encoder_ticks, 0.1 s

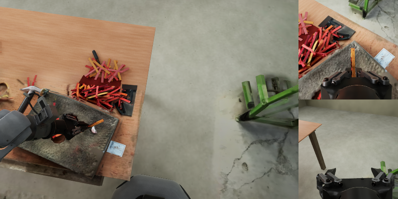R joints -132 51 108 122 51 -34 -54, 294 -448 247, 75 30 -59, 37 -93 0, 90. L joints 147 -16 -93 -123 -43 32 36, 315 311 81, 29 -41 -86, -79 -62 3, 10. Camera 161 41 876, 36 6 -93, 16 -99 0
546,2628,3280,3438,2627,1658,1434,90,3719,1863,991,652,1559,2414,2454,10

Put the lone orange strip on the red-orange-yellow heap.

546,2628,3280,3438,2627,1658,1434,90,3731,1946,972,716,1540,2398,2458,0
